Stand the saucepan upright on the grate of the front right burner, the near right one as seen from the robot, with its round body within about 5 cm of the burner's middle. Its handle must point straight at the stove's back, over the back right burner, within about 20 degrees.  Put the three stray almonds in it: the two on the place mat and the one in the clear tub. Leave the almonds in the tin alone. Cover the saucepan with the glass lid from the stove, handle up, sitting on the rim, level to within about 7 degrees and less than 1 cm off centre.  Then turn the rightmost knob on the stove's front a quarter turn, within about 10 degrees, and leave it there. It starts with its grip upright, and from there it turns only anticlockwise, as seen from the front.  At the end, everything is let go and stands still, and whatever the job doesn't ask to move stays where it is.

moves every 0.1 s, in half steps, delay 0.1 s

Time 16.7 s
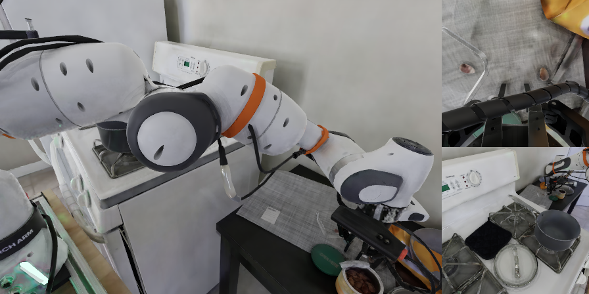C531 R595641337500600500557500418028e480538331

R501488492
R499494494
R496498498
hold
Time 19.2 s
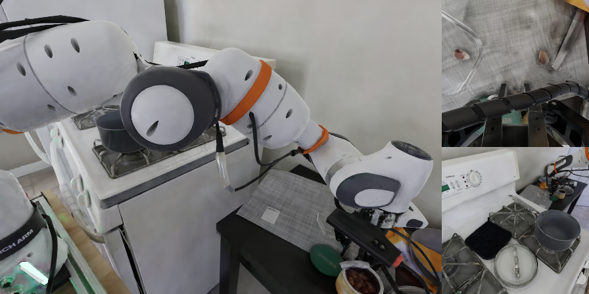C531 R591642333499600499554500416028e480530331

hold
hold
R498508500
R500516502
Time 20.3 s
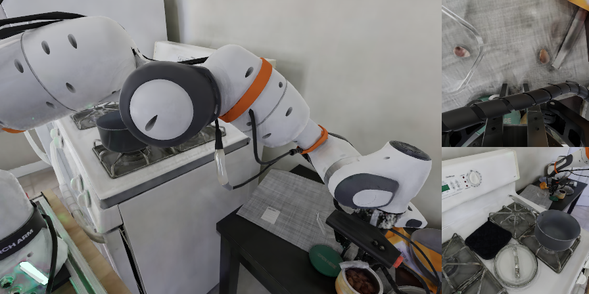C531 R590642333500600499555500417020e480528332

R500516498502500500485
R500516496500500500489
R500516496500500500489
R500516496500500500489
R500516496
R500516496
R500516496
R502504496
R506490499
R510458501
R516426506
R506386503
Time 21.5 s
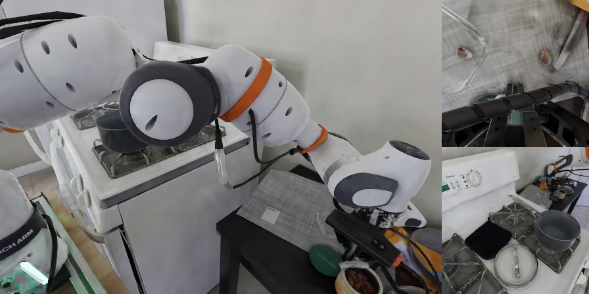C531 R590641334500600500555500417011e480527332

R492354499
R455356511
R421368524
R377388548
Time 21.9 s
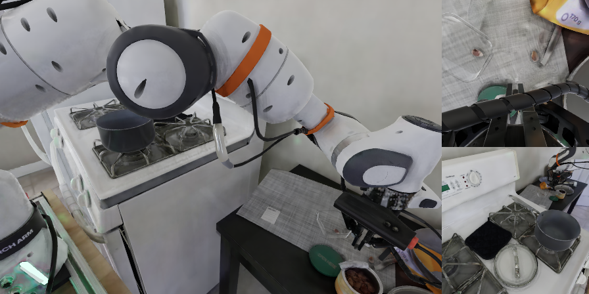C531 R591626335502600500555499417011e477516333

R349400563
R330406571
R316408572
R310408567
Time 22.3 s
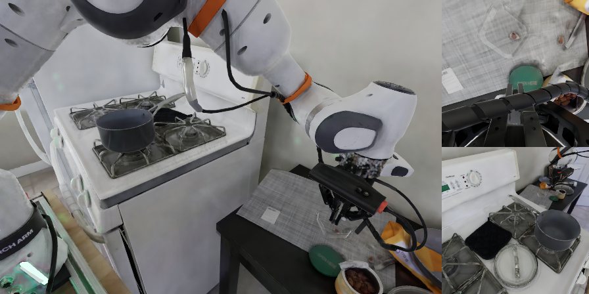C531 R575614345500600501557501418011e468494339

R315404564
R323400560498506498490
R331398561498504496490
R335398562498504496490
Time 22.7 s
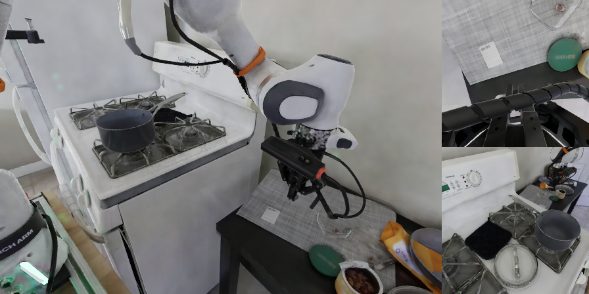C531 R549604358497600501557502418011e451475342

R341400562499504494490
R345400565499504494490
R349400565499504494490
R353400565499504494490
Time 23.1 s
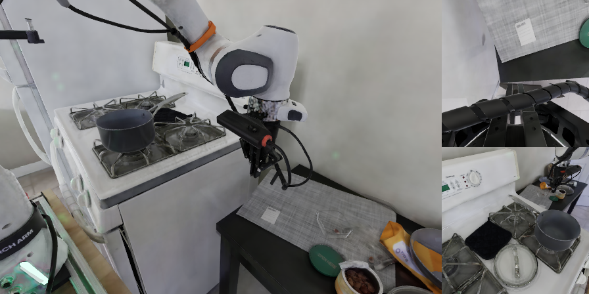C531 R524593369497600500557502418011e432462338

R354400568499506494490
R355400566499506494490
R355398566498506496490
R357398564498506496490
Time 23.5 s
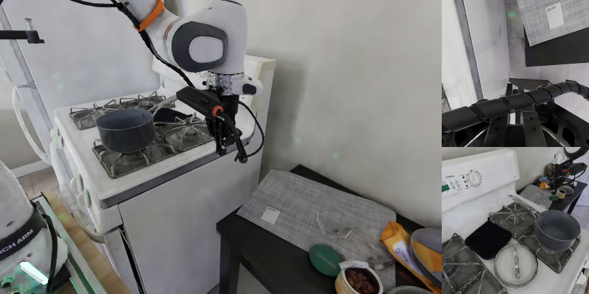C531 R500583381498600501557502418011e415455329

R359398564499506494490
R361398564499506494490
R363400564499506494490
R363400564499506494490
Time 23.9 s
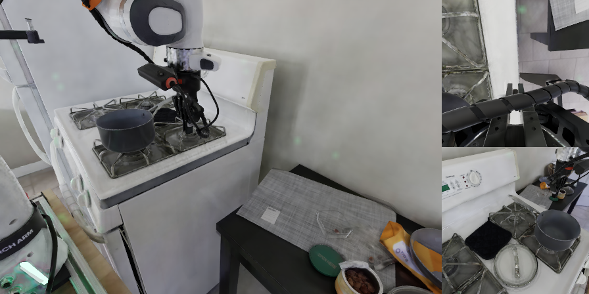C531 R477572393498600501557502418011e400452320

R362400568498506496490
R362406572500506498490
R362410576502508498490
R376442570502508500490
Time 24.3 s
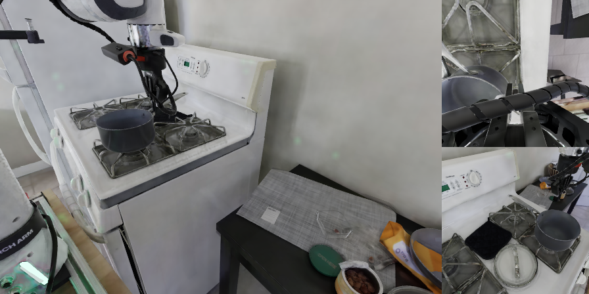C531 R455562403500600499558500419011e390453312

R389468565502508500490
R418520552500508502490
R439562542500508502490
R468604535502508502490
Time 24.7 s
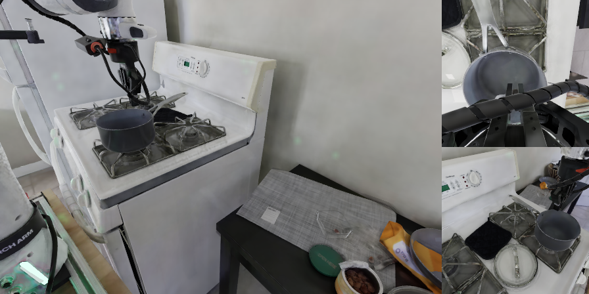C531 R436563410501600499558499418011e387454311

R487632531502508502490
R499626530502508502490
R503612530502506502490
R507574533502506502490
